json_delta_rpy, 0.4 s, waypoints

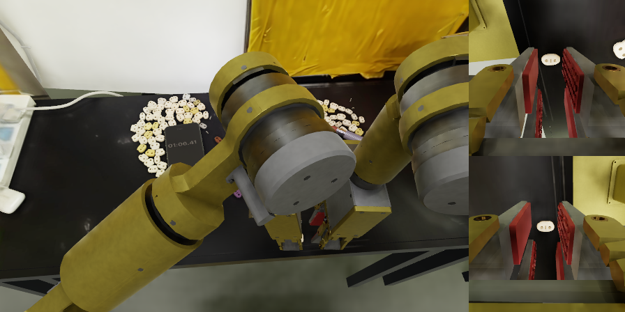R 361 -21 49, -1 1 -100, -100 7 1, 23. L 363 21 42, -3 -27 -96, 99 -11 0, 21. Camera 207 141 559, 51 -5 -86, -5 -100 2

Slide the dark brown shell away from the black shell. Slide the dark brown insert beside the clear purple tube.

{"right": {"position": {"x": 2.0, "y": -1.4, "z": 9.8}, "grip": 0.29}, "left": {"position": {"x": 1.5, "y": 6.0, "z": 15.5}, "rotation": {"roll": -0.2, "pitch": -0.2, "yaw": 0.0}, "grip": 0.27}}
